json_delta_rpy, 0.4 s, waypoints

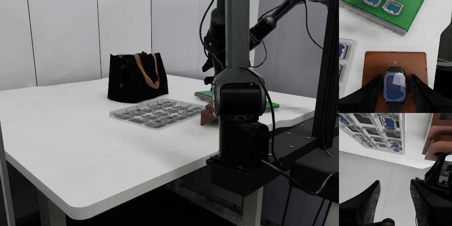R 345 -32 155, 12 88 -46, -97 1 -23, 49. L 233 3 78, 12 -49 -86, -97 -23 -1, 46. Camera -343 810 302, 70 -66 -27, -68 -73 0

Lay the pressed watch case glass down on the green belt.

{"right": {"position": {"x": 0.0, "y": 0.0, "z": -0.5}, "rotation": {"roll": 0.4, "pitch": 0.0, "yaw": 0.4}}, "left": {"rotation": {"roll": 0.2, "pitch": -0.2, "yaw": 0.2}, "grip": 0.31}}
